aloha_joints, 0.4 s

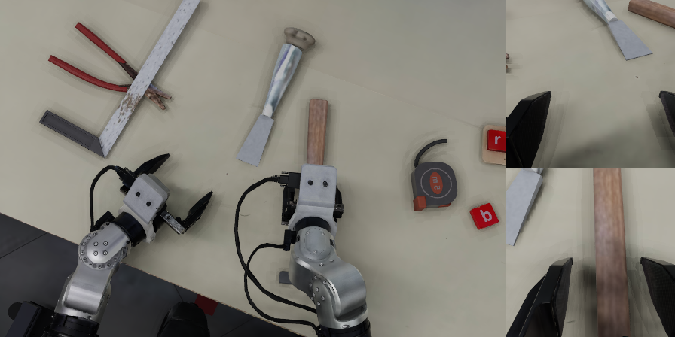R joints -33 2 23 -6 33 64 -37, 346 12 24, 73 22 -64, 29 -96 0, 53. L joints 11 20 9 -14 -12 11 -28, 287 192 27, 89 -34 -30, -37 -93 -3, 82. Camera 104 12 941, 25 9 -96, 36 -93 0
[0.196, 0.352, 0.152, -0.239, -0.206, 0.200, -0.480, 1.00, -0.579, 0.032, 0.394, -0.113, 0.583, 1.114, -0.644, 0.64]

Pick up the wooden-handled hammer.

[0.196, 0.352, 0.152, -0.239, -0.206, 0.200, -0.480, 1.00, -0.566, 0.023, 0.418, -0.055, 0.559, 1.057, -0.625, 0.62]
